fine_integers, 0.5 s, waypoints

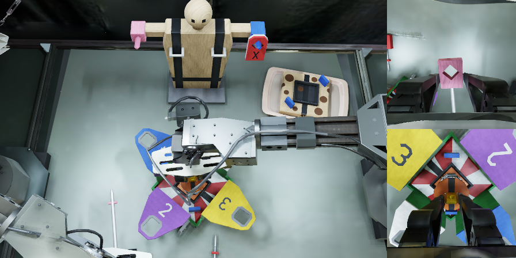R 21 30 94, 0 0 -100, -12 99 0, 19. L -161 163 141, 1 2 -100, -10 99 2, 36. Camera -176 27 808, 40 0 -92, 2 -100 0
2082,2986,9427,-1888,31322,32,1898,-16119,16330,14088,-1598,31291,371,3648

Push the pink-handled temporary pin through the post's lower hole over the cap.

2082,2981,9406,-1888,31322,31,3212,-16114,16342,14087,-1579,31295,354,0
